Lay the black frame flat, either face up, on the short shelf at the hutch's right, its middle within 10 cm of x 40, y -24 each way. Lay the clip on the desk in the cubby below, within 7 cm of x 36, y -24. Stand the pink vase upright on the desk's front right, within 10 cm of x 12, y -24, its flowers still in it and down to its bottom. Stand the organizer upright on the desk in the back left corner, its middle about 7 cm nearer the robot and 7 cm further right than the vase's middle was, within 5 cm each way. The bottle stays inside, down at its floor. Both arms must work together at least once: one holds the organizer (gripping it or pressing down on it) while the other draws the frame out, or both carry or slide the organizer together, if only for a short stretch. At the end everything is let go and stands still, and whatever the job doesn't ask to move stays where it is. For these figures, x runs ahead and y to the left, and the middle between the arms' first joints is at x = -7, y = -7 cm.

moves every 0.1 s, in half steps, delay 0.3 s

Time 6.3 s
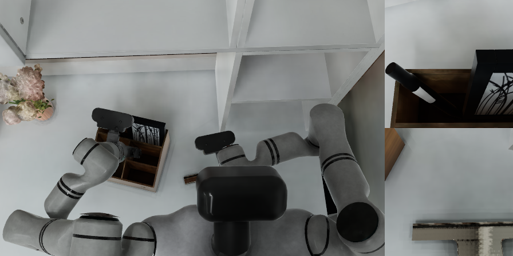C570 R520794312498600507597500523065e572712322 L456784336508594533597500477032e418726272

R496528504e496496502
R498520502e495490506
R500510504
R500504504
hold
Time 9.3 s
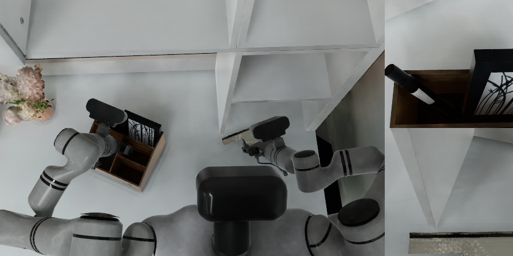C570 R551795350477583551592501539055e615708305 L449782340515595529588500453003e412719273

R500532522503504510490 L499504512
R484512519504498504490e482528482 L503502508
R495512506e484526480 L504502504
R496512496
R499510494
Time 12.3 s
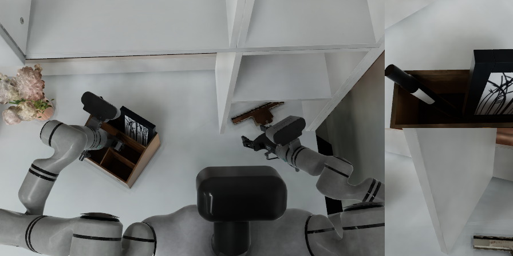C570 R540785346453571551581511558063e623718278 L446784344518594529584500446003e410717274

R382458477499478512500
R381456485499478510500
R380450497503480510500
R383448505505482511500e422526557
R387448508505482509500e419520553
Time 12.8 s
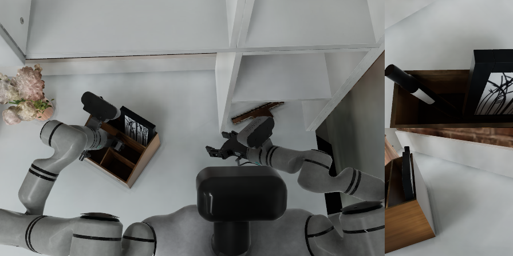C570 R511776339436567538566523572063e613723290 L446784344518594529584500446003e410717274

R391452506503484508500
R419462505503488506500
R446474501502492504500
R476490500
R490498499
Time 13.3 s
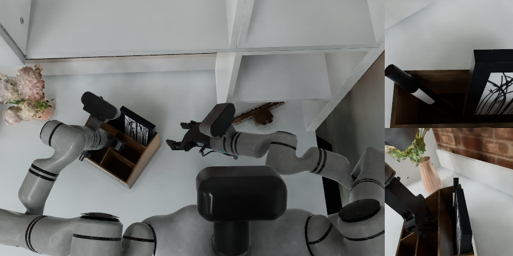C570 R488765341427561532555524580063e598726302 L446784344518594529584500446003e410717274

hold
hold
hold
R488502503500498500472
R477506510500500500472
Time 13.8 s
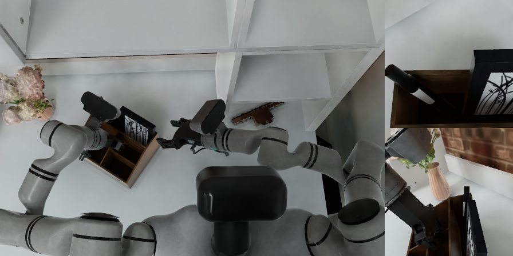C570 R483763342426560530553524581063e593726306 L446784344518594529584500446003e410717274

R460512518502500500481
R446516523
R448518517
R457518512
R473514508e480490516
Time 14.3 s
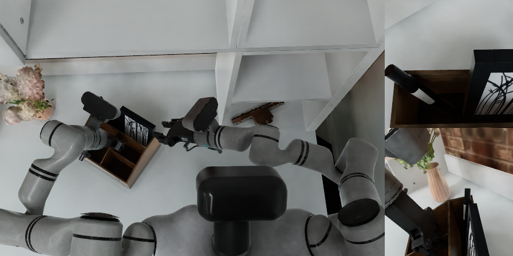C570 R477765345426560530553524582036e589726308 L446784344518594529584500446003e410717274

R484508503e492486517
R495502506
R501502506
R502502502
hold
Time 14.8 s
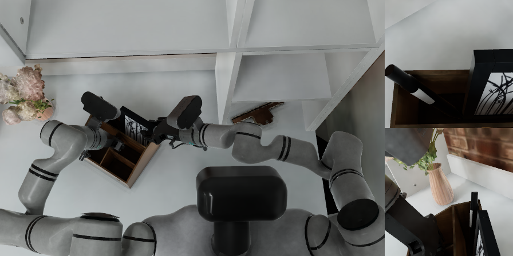C570 R469769347425559530552524582036e582725311 L446784344518594529584500446003e410717274

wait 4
R502500502500500500464
R502500502500500500464
R502502500498500500477
R500500500500500500487
R500500500500500500487
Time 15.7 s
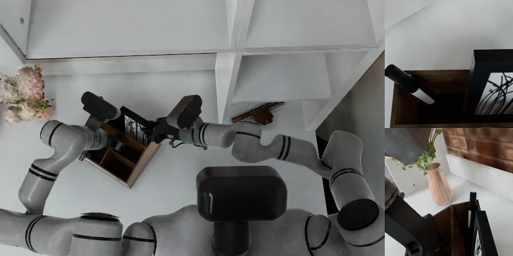C570 R470769348425559530552524582014e582725311 L446784344518594529584500446003e410717274

R500500500500500500487
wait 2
R500486500
R500472500
R500438504
R499414508
R499400510
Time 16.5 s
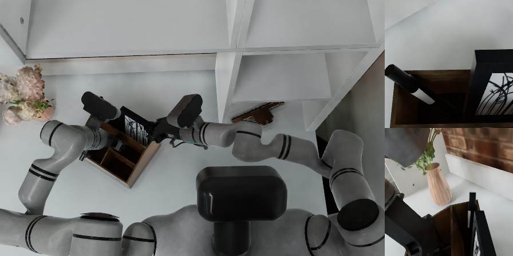C570 R470768348426560530552524582014e582723312 L446784344518594529584500446003e410717274

R501400508
R499402508
R499408508
R499432508
R499454506
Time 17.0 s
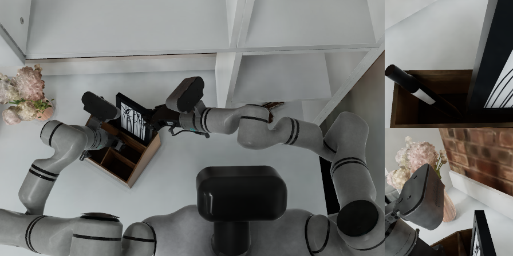C570 R470744349426560530553525581014e581714320 L446784344518594529584500446003e410717274

R500480502
R498490502
R498496500
R498496500
R498496500
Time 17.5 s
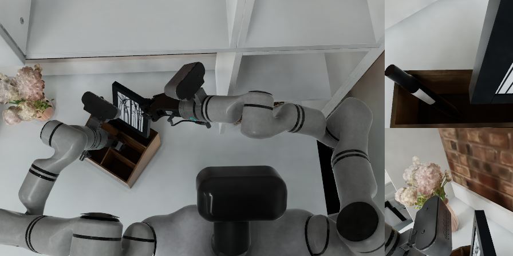C570 R470735350426560530552524582014e580707324 L446784344518594529584500446003e410717274

R498494500
R498496502
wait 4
R516498497508494503490 L498500502500500500540
R533496493514490505490 L498500502500500500540
R572500485525482510490 L500500500500500500540
R596500479537474517490 L502498500500500498534
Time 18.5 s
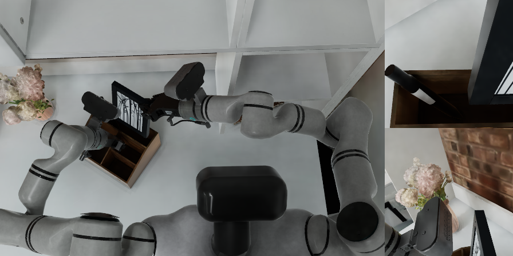C570 R470734350425559530551523583014e582707323 L446784344518594529584500446007e410717274

R619506477539476518490 L500492498500500498521
R627502474541478518490 L498486496500500500511
R628498466541482514490e647428385 L493476491
R631496468541490512490e593506336 L491466489
R631488452543492512490e548562289 L481458488506496499500
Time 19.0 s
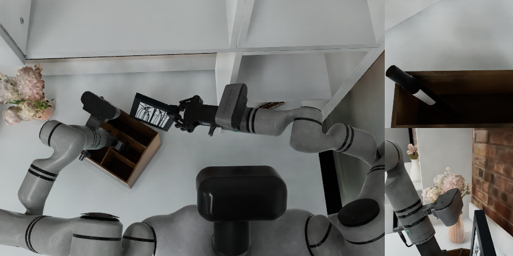C570 R490732343412539527528498596014e610712308 L446783344519594529584500446062e409716273

R643480433551490513490e517576254 L475456488510494497500
R648464415559494513490e490558238 L461464490517486494500
R653452410563498512490e465530246 L450470495525482492500
R645450411564508506490e443502270 L432482496529478493500
R626456423556516499490e427486313 L428490497531476491500
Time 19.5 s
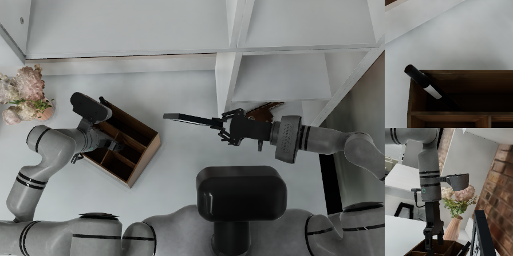C570 R519731334407525528516460590014e626711271 L442772342520590538586502450063e408714264

R597466447545520492490 L422496499531474491500
R583470468545524490490 L420502501531474491500
R569480496545528486490 L419506505531474491500e570534434
R556488519544530484490 L421508505531474489500e571538452
R539504554540534482490 L425512509533474487500
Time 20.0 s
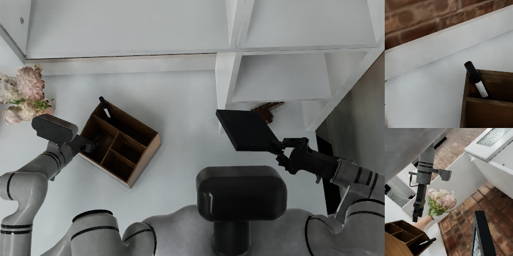C570 R547722319412511545519421558014e614713231 L425769343516576563594509466063e414716241

R527518579536536481490 L423516511533474489500
R511528599532536481490e417572529 L424520513533474489500
R500536610528536480490e418574543 L426522515535474489500
R493538602526532482490 L432524520537476487500
R492538588522528484490 L440522523537478485500
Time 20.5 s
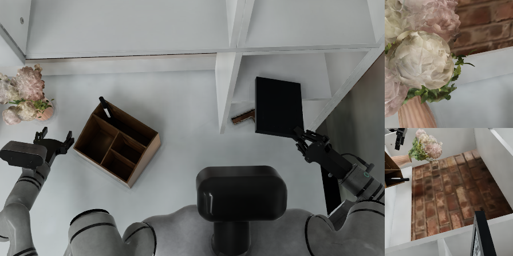C570 R559724331430506571512403520014e596720224 L405772346505554584599510488063e429725233

R493532556513518491490 L458514522531482487500
R493524530506510499490e489506505 L470508521527486488500
R497516512e517494494 L482502516521492492500
R498510500 L493500513514494495500
L499496510508498499500
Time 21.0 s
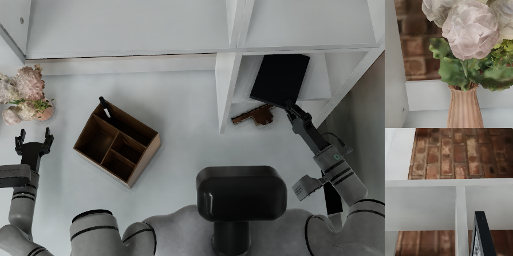C570 R558736352450501587498400500014e580732232 L387778349490526596599503510063e438735245

R496498498e508496497 L502498504
R496496498e508496497 L500496502
R496498498 L498496502
R496496500
R496496500
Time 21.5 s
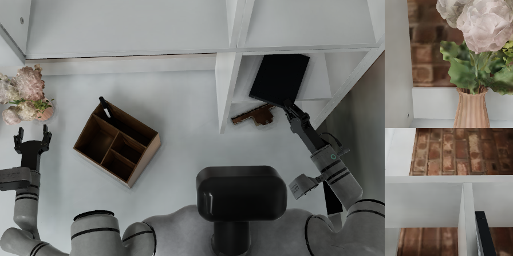C570 R559737353451501587498400500014e582731231 L386779351488521597599501512063e438737250

R498496500
hold
hold
hold
hold
R498500500500500500525 L499500512
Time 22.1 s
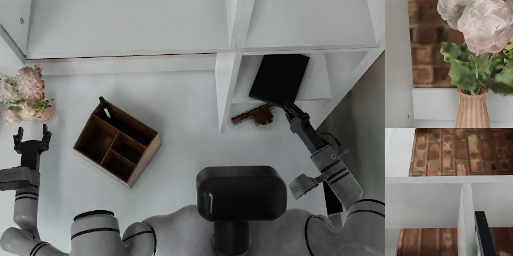C570 R558737352450501587499400500014e582731231 L386778351488520597599501512063e438737250

R498500500500500500525 L496498524
R502500498500500500521 L493498552
R504502496500500500505e531486489 L491498572
R512504481e532476477 L492496582
R521508466 L491496579
R540506454 L492500566
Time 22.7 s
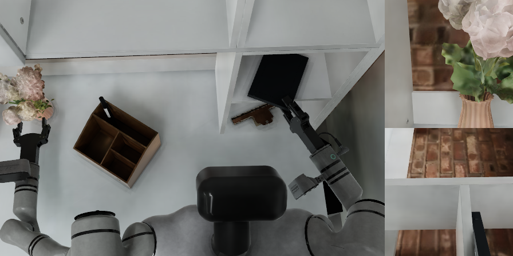C570 R558736352450499587499400499038e583730230 L385778360488520597599500512063e435737256

R555504447498504500500 L495500552
R580506455498506500500 L495502534
R598506465498508500500e531476487 L498500522
R611504474498508500500 L497500508
R612502478500508500500 L500500502
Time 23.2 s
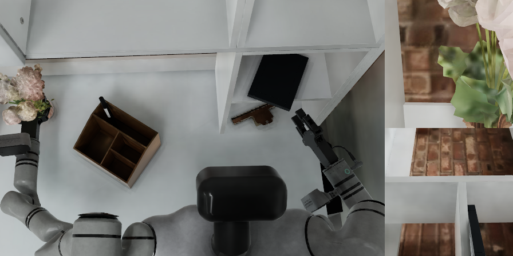C570 R570736342452500587500400500038e588724224 L383778375488520597599501512063e431735267

R610500482500508498500
R602500483500506500500
R574500487
R547500492500502498500e515504513
R518500498e501506506
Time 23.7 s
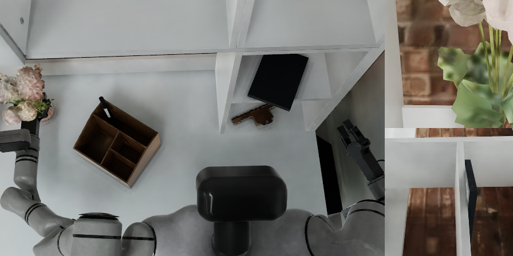C570 R596737337458500591500400500038e596721224 L383778376488520597599500512063e430735269

R504502500
hold
hold
hold
L500502500498500500460
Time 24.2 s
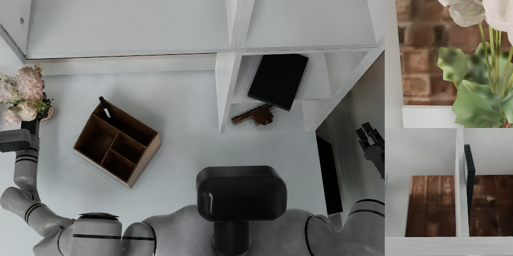C570 R604737335460500591499400500038e600720226 L383778376488520597599501512063e430735269

L500502500498500500460
L500502500500500500460
L502504498500500500460
L500504500500500498460
L500504500498500498460
hold
